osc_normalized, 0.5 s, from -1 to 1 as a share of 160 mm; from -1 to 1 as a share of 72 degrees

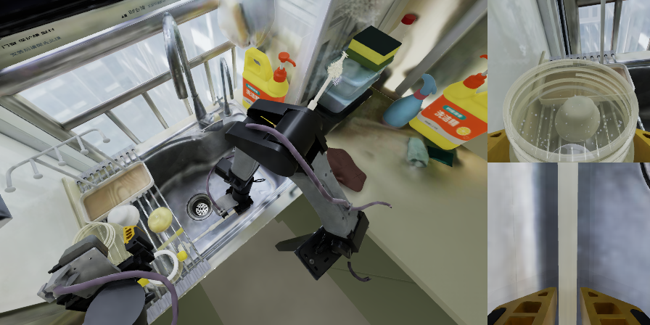R 257 -164 -164, -14 33 -93, 99 2 -15, 15. L 291 113 146, 95 8 -31, 4 -99 -11, 75. Camera 122 -97 533, 36 -27 -90, -60 -80 0

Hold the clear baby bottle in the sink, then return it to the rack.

[0.128, -0.303, 0.170, -0.093, -0.024, 0.037, 1.00, -0.008, -0.592, 0.001, 0.210, 0.182, -0.337, 0.28]
